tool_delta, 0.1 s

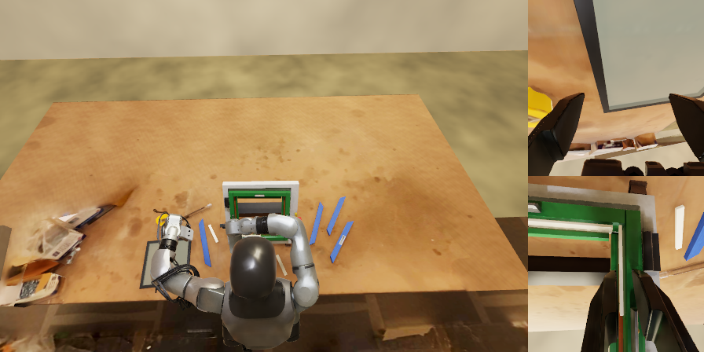R -112 912 344, -7 94 33, -99 -4 -11, 13. L -409 990 308, -40 89 -21, 10 -19 -98, 81. Camera 1034, 0 84 55, 100 0 0

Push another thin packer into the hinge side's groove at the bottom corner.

R500498499500499503501 L499499499500499500501
